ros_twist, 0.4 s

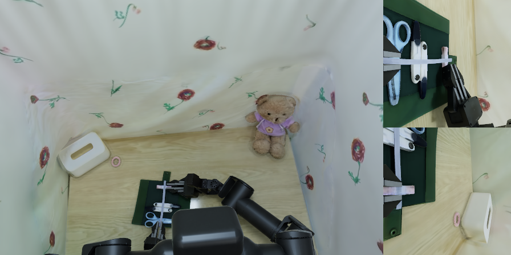R 320 105 26, 14 91 -40, 99 -15 0, 11. L 161 153 31, 87 -14 -47, -15 -99 1, 10. Camera 9 30 1366, 40 -2 -92, -5 -100 0

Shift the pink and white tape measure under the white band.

right_twist: {linear: {x: -0.008, y: -0.003, z: 0.003}, angular: {x: 0.00, y: 0.00, z: 0.00}}
right_gripper: {position: 0.000}
left_twist: {linear: {x: 0.000, y: -0.001, z: 0.004}, angular: {x: 0.00, y: 0.00, z: 0.00}}
left_gripper: {position: 0.000}
